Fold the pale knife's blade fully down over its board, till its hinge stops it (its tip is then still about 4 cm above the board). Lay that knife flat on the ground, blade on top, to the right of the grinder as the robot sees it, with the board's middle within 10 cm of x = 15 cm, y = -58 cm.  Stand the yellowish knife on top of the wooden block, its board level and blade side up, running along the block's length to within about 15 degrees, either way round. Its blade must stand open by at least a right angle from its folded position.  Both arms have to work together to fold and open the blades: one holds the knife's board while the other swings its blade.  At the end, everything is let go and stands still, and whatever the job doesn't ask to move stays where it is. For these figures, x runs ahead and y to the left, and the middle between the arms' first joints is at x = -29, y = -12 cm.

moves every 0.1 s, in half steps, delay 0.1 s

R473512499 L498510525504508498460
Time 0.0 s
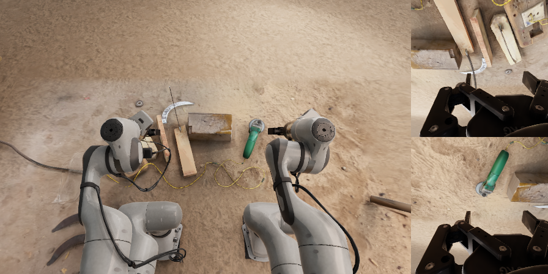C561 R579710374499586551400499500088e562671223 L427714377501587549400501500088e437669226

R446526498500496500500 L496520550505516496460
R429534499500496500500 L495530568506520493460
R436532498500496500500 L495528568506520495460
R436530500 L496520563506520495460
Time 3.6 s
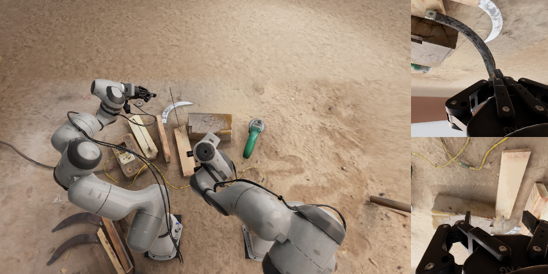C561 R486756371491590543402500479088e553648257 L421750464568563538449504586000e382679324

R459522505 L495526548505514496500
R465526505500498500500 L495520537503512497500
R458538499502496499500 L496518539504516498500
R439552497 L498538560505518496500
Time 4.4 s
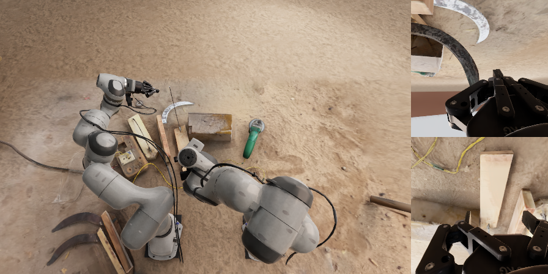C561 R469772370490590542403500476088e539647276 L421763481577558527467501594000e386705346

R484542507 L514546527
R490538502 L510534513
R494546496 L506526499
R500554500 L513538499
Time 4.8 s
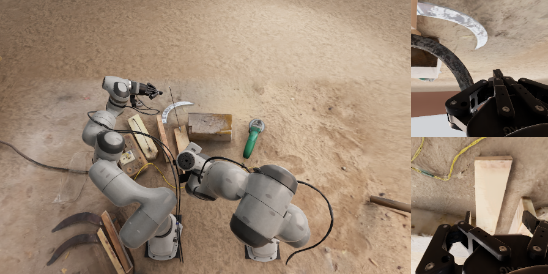C561 R467780371489590541403500475088e533648282 L424771485578557526469500595000e389712351

R500540504 L516538506
R496528500 L510524507
R496522502 L506516504
R496520502 L503516503
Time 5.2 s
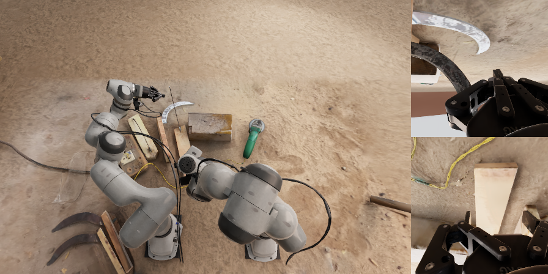C561 R467788371489590542403500475088e526652284 L427778485578557526469500595000e390715351

R498518501 L503516503
R498516501 L503512503
R499514503 L503510503
R499514503 L504512505
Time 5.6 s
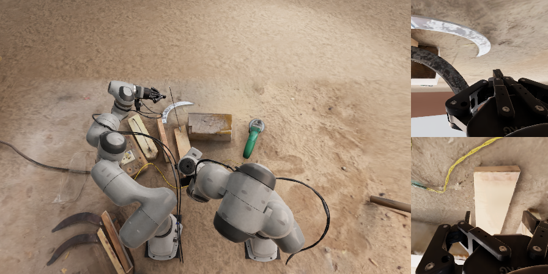C561 R467792371489590542403500475088e522653285 L428780485578557526469500595000e390716352

R498512501 L503514503
R498508501 L501508502
hold
hold
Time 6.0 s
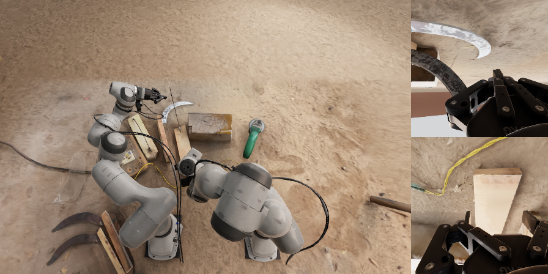C561 R467794371489590542403500475088e521654286 L429782485578557526469500595000e390717352

hold
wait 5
R500510504499500507500
R501522506496500515500
R504532509496498520500
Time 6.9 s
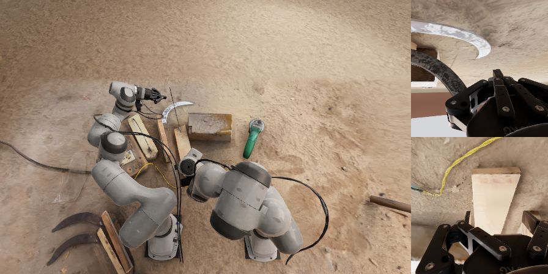C561 R467796372485590541403495475088e520655290 L429782485578557526469500595000e390717352

R503532507494498520500
R496532502497498512500
R497534503
R486520498
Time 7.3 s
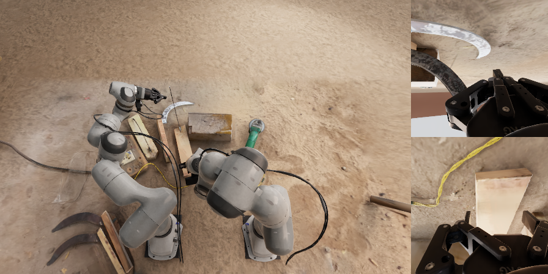C561 R468802373477589539404486475088e519657300 L429782485578557526469500595000e390717352

R480508496
R490504502499502494500
R498514501501502487500
R499518503505500482500
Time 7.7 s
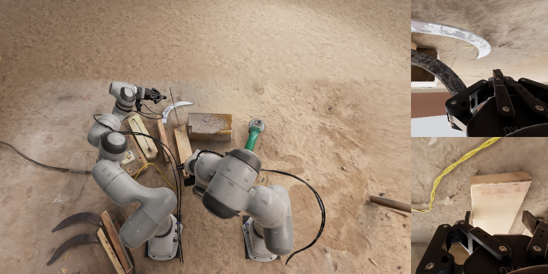C561 R466805373479590539404489475088e515660300 L429782485578557526469500595000e390717352

R502522504507500482500
R506516504505500487500
R502506504501502493500
R503498503
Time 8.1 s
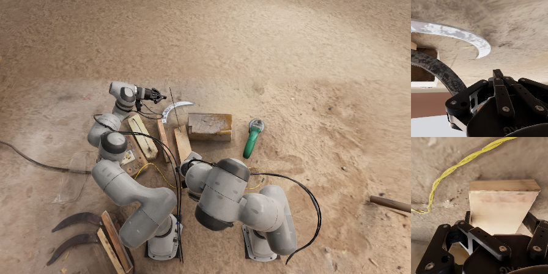C561 R466809373488590542403499474088e509664294 L429782485578557526469500595000e390717352

hold
L518500505
L536498508
R502500499500500500460 L550500513
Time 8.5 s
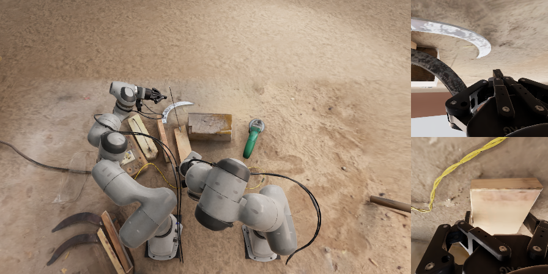C561 R466809374489590542403500475088e509664294 L431782486578557526469500595000e391717352

R502500499500500500460 L547502512
R500500500500500500460 L537502510
R500500500500500500460 L536500508
R500500500500500500460 L523478496
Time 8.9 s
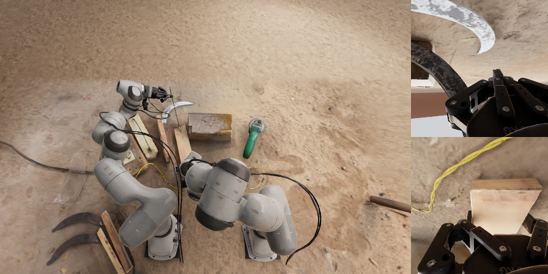C561 R466809374489590542403500475082e509664293 L440782488578557526469500595000e393716354

R500500500500500500460 L511454484
L502436466500504500500
L505438458498506501500
L512444459498508501500
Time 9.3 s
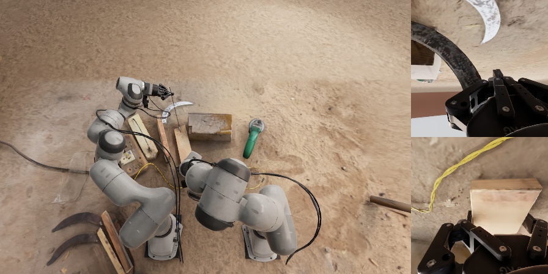C561 R466809374489590542403500475082e509664293 L442772484578557525470500595000e390710351

L509468476
L509466467499504498500
L513462457499506498500
L517448440499508498500
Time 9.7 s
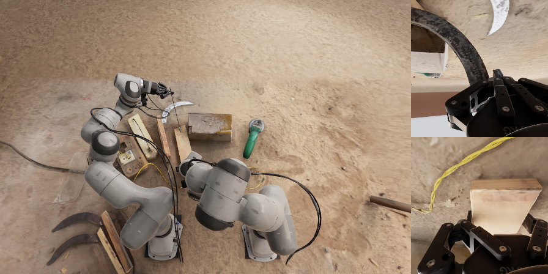C561 R466809374489590542403500475082e509664293 L444764479579557523473499596000e387704347

L514462452497508499500
L513472455499506498500
L516472447499508498500
L519460430500508500500
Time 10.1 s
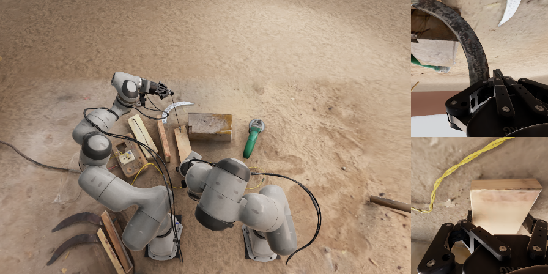C561 R466809374489590542403500475082e509664293 L446755470580557519477500597000e383697340

L513472446498506501500
L513480450
L515482445
L519474426
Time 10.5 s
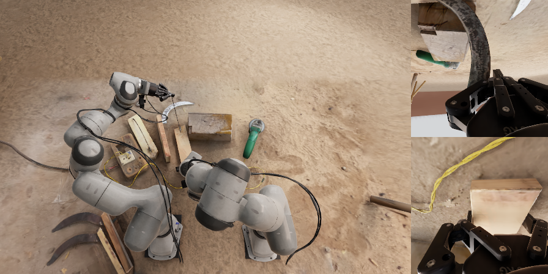C561 R466809374489590542403500475082e509664293 L449749460580557517480500598000e379691332

L512482444
L512490449
L516492442
L520488423
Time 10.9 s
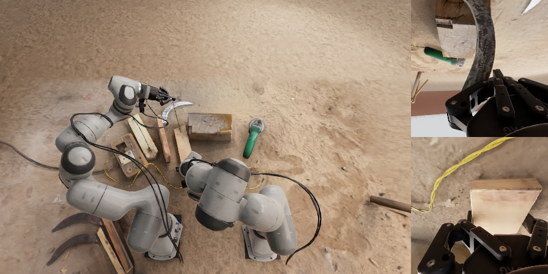C561 R466809374489590542403500475082e509664293 L452745449580557516480500598000e376685323

L511492442
L510498449
L514502443
L518502424
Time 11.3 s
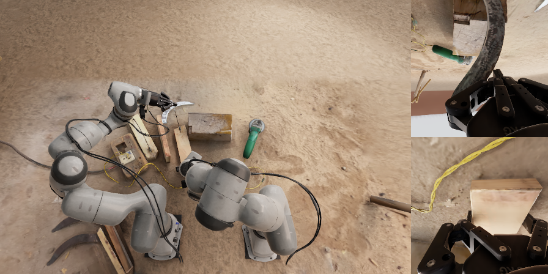C561 R466809374489590542403500475082e509664293 L455743437580557516480500598000e374682313

L510502445
L508508450
L513512446
L515516432
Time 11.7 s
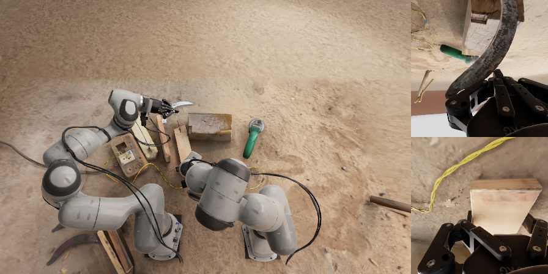C561 R466809373489590542403500475082e509664293 L458743426580557516480500598000e372680304

L513520431
L513522435
L512520449
L508516464
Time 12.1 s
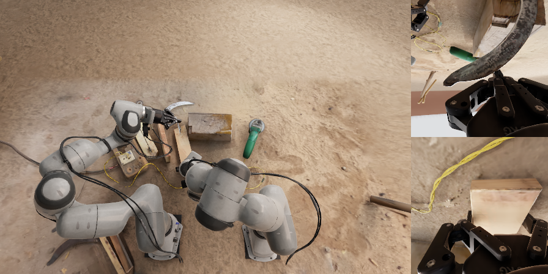C561 R466809373489590542403500475082e509664293 L461747412580557516480500598000e371679294

L505512476
R502498504517500503514 L501508487
R501496506533500509507 L499504494
R497496503542500512507
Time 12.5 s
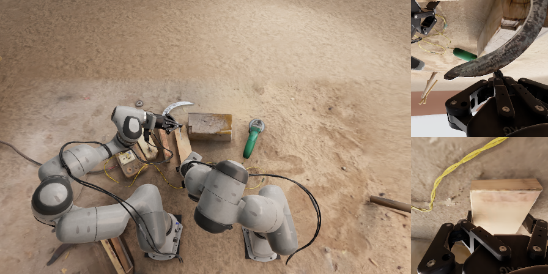C561 R466808375488587547403500475084e506667289 L462749408580557516480500598000e370679290

R498500496536498508500
R498498501528500505500
R499496503524500505500
R499502498515500504500
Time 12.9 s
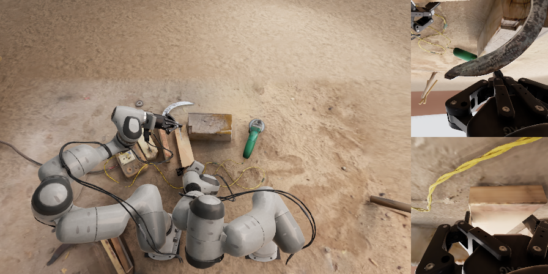C561 R466807376483572567403500475088e494684269 L462749408580557516480500598000e370679290

R500504496510498502500
R501504497
R500502496
R499504494
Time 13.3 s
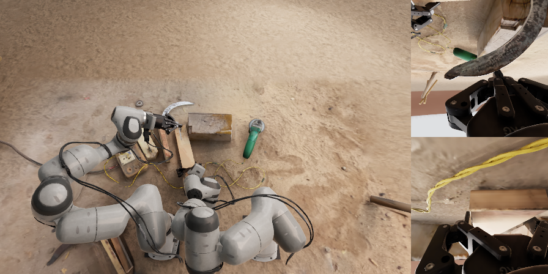C561 R466807376482567572403500475088e492691263 L462749408580557516480500598000e370680290

R499504494
R499504494
R498502496
R499500498500500500460
R502500499500500500460
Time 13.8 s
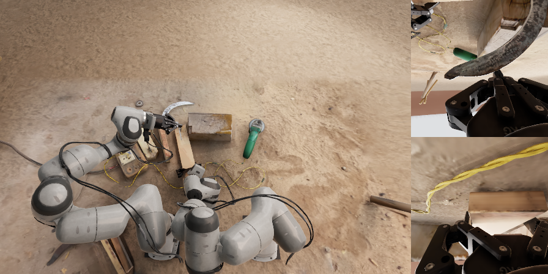C561 R466808375481567571403500474087e492691262 L462749408580557516480500598000e370680290

R502500499500500500460
R499500498500500500460
R499500498500500500460
R499500498500500500460
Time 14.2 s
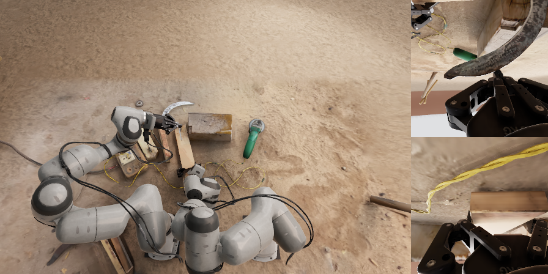C561 R466808375481567571403501474082e492691262 L462750408580557516480500598000e370680290

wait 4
L506512480500492500500
L512526458500484500500
L514544439500478500500
L512548440500478500500
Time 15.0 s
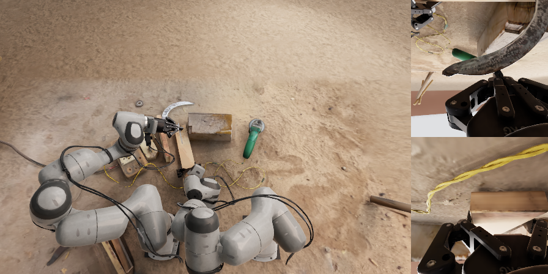C561 R466808375481567571403501474082e492691262 L464753403579557522473501596000e370679286

L512544449502480499500
L513548455501482502500
Re499508494 L513554455501482502500
Re499508492 L510552463501484502500
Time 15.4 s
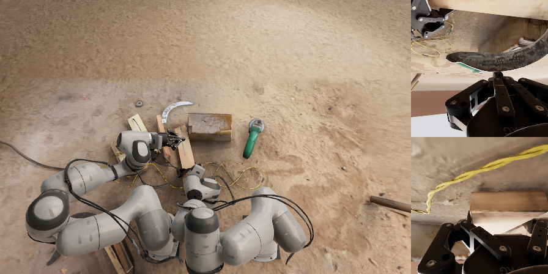C561 R466808375481567571403501474082e492691262 L466763393576557532460500592000e371679278

L507546471502492499500
L505540478
L504532485
L503524488
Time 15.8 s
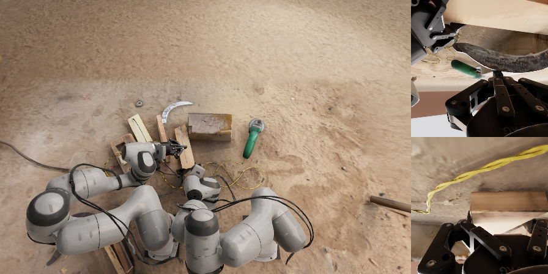C561 R466808375481567571403501474082e492692261 L468772387574557536456500590000e370680279

L501514493
L499512494
L500512496
L502516495
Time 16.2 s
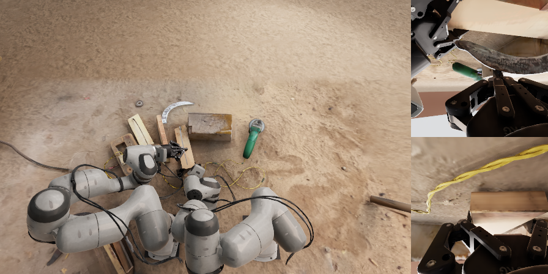C561 R466808375481567571403501474082e492692261 L468776385574557536456500590000e369681281

L500514496
L501510497
L500510496
L500512496
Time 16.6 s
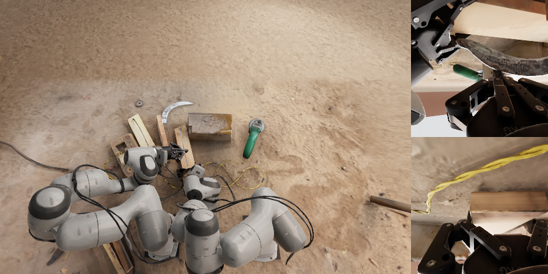C561 R466808375481568571403500474082e492692261 L468778384574557536456500590000e368683282

L500512496
L497510497
L494508496
L494508496
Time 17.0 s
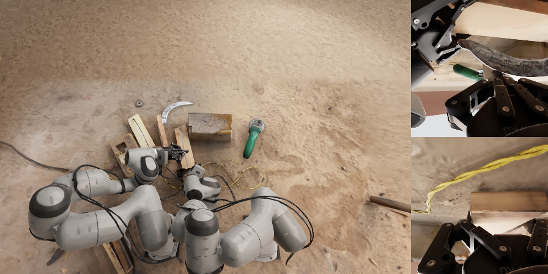C561 R466808375481568571403500474082e492692261 L469779384574556536456500590000e368683281

L494508496
L494508496
L494508496
L494508496
L494508496
L494508496
L494508496
L494508496
L494508496
L481482491
L468456483
L471458484
L476456486496496502540
L478448499494494501540
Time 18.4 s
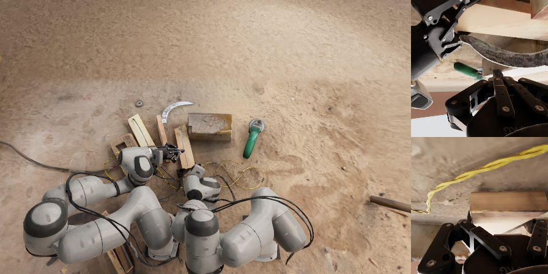C561 R466808375481567571403501474082e492692261 L463772382573557537455500589002e372680269

L468432501493494503540
L471458493495496502540
R500474504490500498490 L475468513489488500540
R499446507483500497490 L476470539481480502540
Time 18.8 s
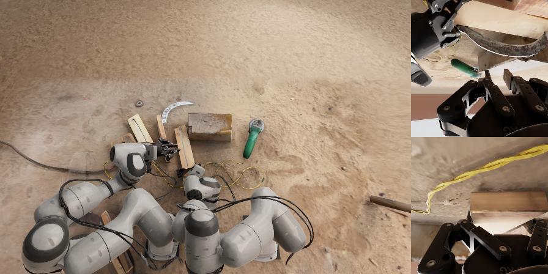C561 R466808375482568571403501474082e493690262 L457763382571560538451503587033e379676258

R499442507481502497490 L474472540484484507540
R500440509484500498490 L480482529485488507540
R498446505485500496490 L479484527486484502534
R495430509480500496490 L472480535485482505525
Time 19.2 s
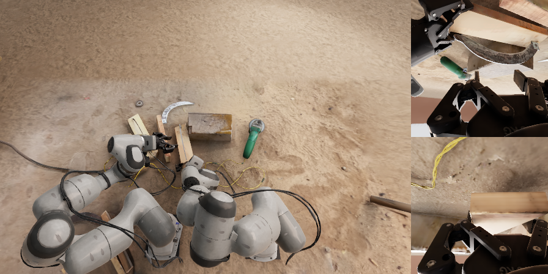C561 R466797378484576563403501475082e502672271 L452758389564566539440511580067e383670261

R496446506486500498490 L484486523487488506517
R496452511491500500490 L490490517490490502508
R492452512493500499490 L488492516491490500500
R489432520488500499490 L479488522490488502500
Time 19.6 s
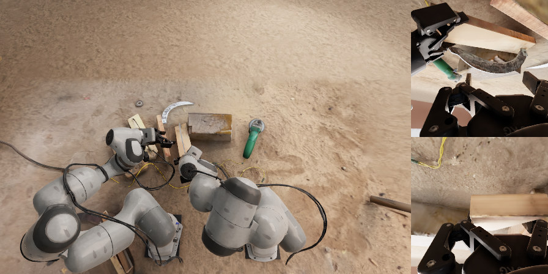C561 R465786380486582556403501475082e515659278 L448756394559571539433516572088e387664265

R494448516491498500490 L489492516493492503500
R493454514496498500490 L491492515493492503500
R489450514497500499490 L486494517490490502500
R485428524 L478490525488488503500
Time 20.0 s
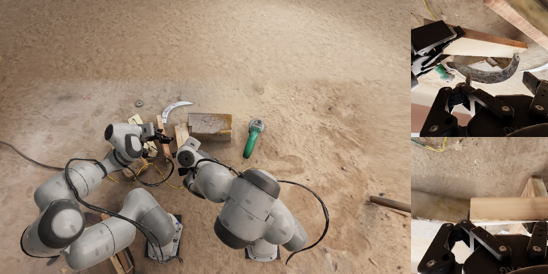C561 R464775384487585552403501475082e525652281 L444755398555574538428519567088e390661267

R491448519 L489492516492492501500
R495454504 L490494513492494501500
R492444493 L486496513490490502500
R488422497498498501490 L478494523488488503500
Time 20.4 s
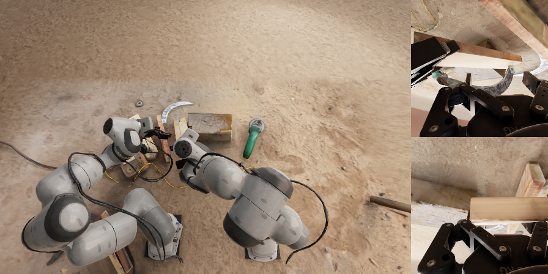C561 R463764388488585551403501475082e531649281 L441754402551578537423522560088e394658271

R493446499 L489494516492492501500
R497450497 L489496514492492501500
R495440494 L483496516492490501500
R490422493 L477496521491488504500
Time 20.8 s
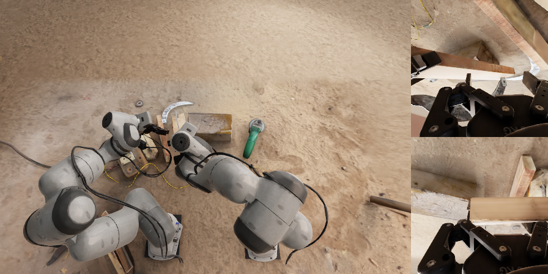C561 R462752388488586550403501475082e538647277 L437753405547581535419524553088e397654275

R494446496 L488496516492492501500
R505452498 L487500515492492501500
R513444501 L481500517489490500500
R513422501 L475500522488488503500
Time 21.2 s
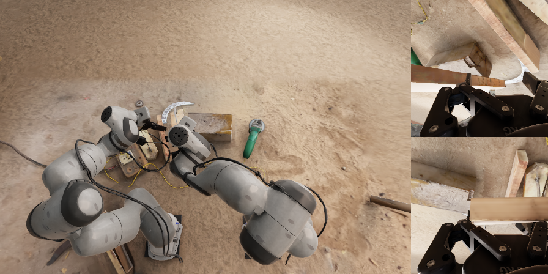C561 R463740388488586550403501475082e541647271 L432753409543584533415525546088e401652279

R505450496 L489498516492494501500
R530482500501500502490 L489500514492492501500
R558498507 L481502515491490500500
R575488510 L473500523488488503500
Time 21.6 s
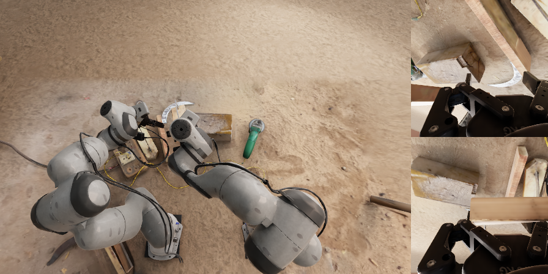C561 R468731389488586550403501475082e544647265 L428753412539587531412526539088e405649284

R541490504 L488500518492492501500
R538498503 L489502516492492501500
R553504505503500501490 L482504514492490501500
R575502510 L474502520490490502500
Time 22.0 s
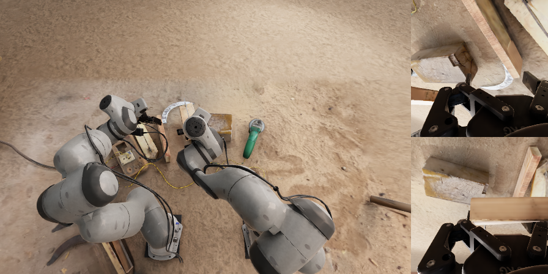C561 R480730390488586550403501475082e548648261 L423754416535589528409526531088e410648289

R548500505e525500487 L488500516492492501500
R541502504e525498493 L487502515492492501500
R552500508503498503490 L481504515492490501500
R573504511 L475502522490488502500
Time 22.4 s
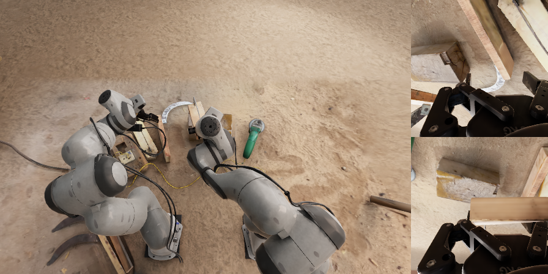C561 R492730392488585551403501476082e552648257 L419754419531592524406526523088e415646295

R548502505 L488500516492492501500
R541502504 L488502516491492500500
R551500510503500503490 L481504515491490500500
R573502511 L473502523490490502500e486510528
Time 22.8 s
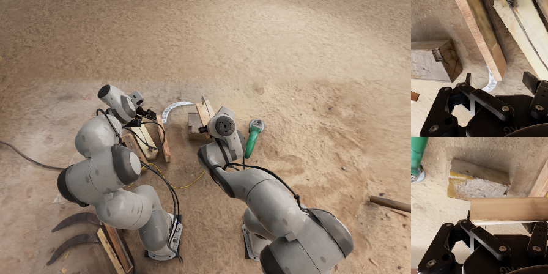C561 R504731394487584552403501476082e555648255 L414755422529594520405526514088e422646302

R548502505 L489502516492492501500e457512511
R540502502 L482510513491492500500
R552502508 L473504514492490501500
R574504509503500501490 L482500523488488503500
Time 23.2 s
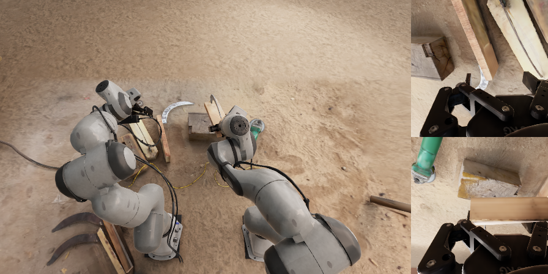C561 R516731395487584553403500476082e558649253 L409756426526595517403525507088e417648306

R547500507 L488502516492492501500
R541500504505500502490 L484504514492492501500
R552502503 L481504517490490502500
R574506504 L479502521488490503500
